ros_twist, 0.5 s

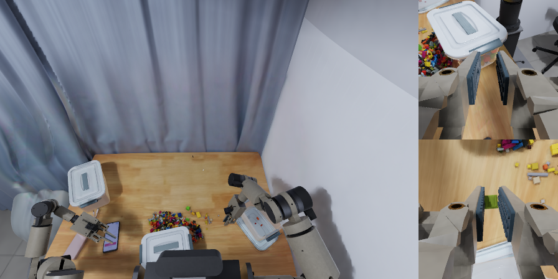R 356 -153 181, -17 33 -93, 97 20 -11, 13. L 265 407 231, -30 -79 -54, -94 35 -1, 16. Camera -84 -34 1258, 70 -3 -71, -3 -100 2

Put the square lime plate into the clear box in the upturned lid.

right_twist: {linear: {x: 0.044, y: -0.258, z: 0.015}, angular: {x: -0.49, y: -0.05, z: -0.96}}
right_gripper: {position: 0.011}
left_twist: {linear: {x: 0.000, y: 0.000, z: 0.000}, angular: {x: 0.00, y: 0.00, z: 0.00}}
left_gripper: {position: 0.016}
